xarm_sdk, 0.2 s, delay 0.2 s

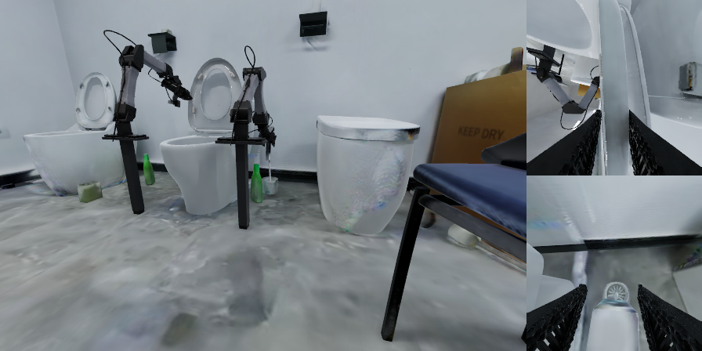R 524 -306 328, 70 -6 -71, -8 -100 0, 68. L 398 171 622, 11 -84 -53, 97 21 -13, 36. Camera -867 -641 527, 93 25 -28, 26 -97 0
right.set_servo_cartesian([524.3, -306.4, 328.3, -180.0, -44.5, -4.7])
right.set_gripper_position(615)
left.set_servo_cartesian([398.2, 171.2, 621.7, -165.8, 57.0, 114.2])
left.set_gripper_position(322)

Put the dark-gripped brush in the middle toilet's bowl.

right.set_servo_cartesian([520.6, -307.8, 324.0, -180.3, -43.6, -4.8])
right.set_gripper_position(576)
left.set_servo_cartesian([343.9, 168.2, 642.5, -190.3, 59.6, 88.3])
left.set_gripper_position(313)
